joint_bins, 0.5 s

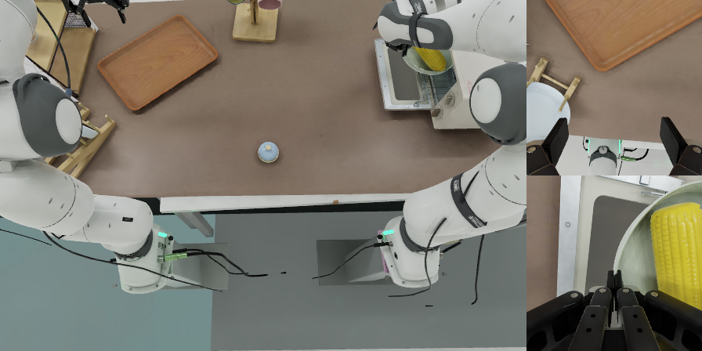R joints 1 3 2 -123 -18 125 8, 550 -425 117, 3 -24 -97, 14 -96 24, 4. L joints -12 -3 7 -97 -1 85 -6, 499 431 316, -19 -1 -98, 11 -99 -1, 87. Camera -185 24 994, 35 1 -94, -2 -100 -2

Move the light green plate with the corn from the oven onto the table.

131 129 131 130 128 126 132 0 128 128 128 128 128 128 128 253
